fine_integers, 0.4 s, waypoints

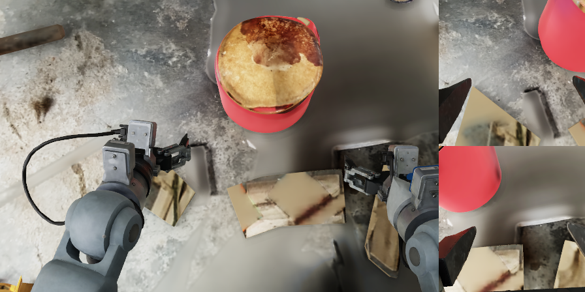R 390 -204 186, 63 20 -75, 18 -98 -10, 90. L 389 183 198, 68 -11 -72, -3 -99 12, 95. Camera 111 44 1199, 25 3 -97, 11 -99 0
38963,-20407,18576,-27893,-1986,-10302,9048,38877,18257,19834,28084,209,11065,9461

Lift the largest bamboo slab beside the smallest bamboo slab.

34858,-18765,10018,-27492,-2258,-3619,6410,33669,9129,14577,27724,3760,6409,7711
